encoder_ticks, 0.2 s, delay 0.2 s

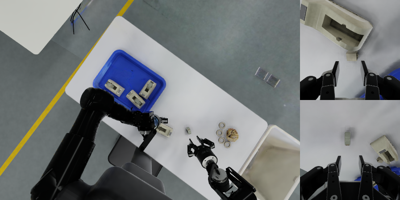R joints 73 -33 -38 100 88 -6 16, 289 -149 135, 24 35 -91, -81 58 1, 39. L joints -61 5 23 -80 8 26 30, 268 65 55, 15 -18 -97, -54 81 -24, 40. Camera 306 148 1003, 3 2 -100, 56 -83 0
2878,1668,1614,3186,3053,1974,2229,39,1356,2100,2315,1138,2143,2345,2388,40

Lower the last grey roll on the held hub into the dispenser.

2878,1668,1614,3186,3053,1974,2229,39,1399,2061,2325,1233,2152,2303,2361,41
